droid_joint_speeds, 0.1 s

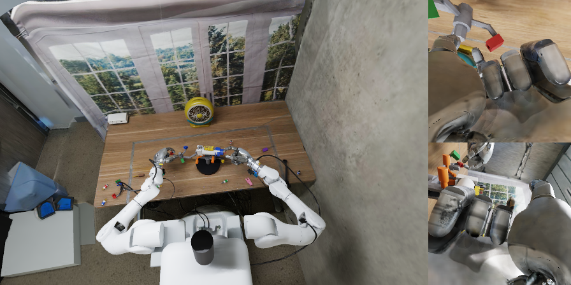R joints -69 -67 -15 -109 68 18 26, 456 -135 294, -13 97 22, -91 -20 36, 33, tips -38 -144 238, -37 -188 239, -11 -149 138, 8 -150 135, 27 -154 126. L joints 56 54 24 -123 -2 41 11, 582 182 124, 34 -57 -75, 82 57 -6, 23, tips -52 150 232, -50 181 232, -27 152 133, -6 155 129, 17 164 122. Camera -182 -35 1406, 55 -3 -84, -7 -100 -1

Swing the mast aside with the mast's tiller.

[-0.20, -0.15, 0.12, 0.00, -0.30, 0.19, -0.20, 0.67, 0.000, 0.000, 0.000, 0.000, 0.000, 0.000, 0.000, 0.000, 0.000, 0.000, 0.000, 0.000, 0.000, 0.000, 0.000, 0.43, 0.30, -0.47, -0.15, -0.17, -0.09, 0.01, 0.71, 0.000, 0.000, 0.000, 0.000, 0.000, 0.000, 0.000, 0.000, 0.000, 0.000, 0.000, 0.000, 0.000, 0.000, 0.000]
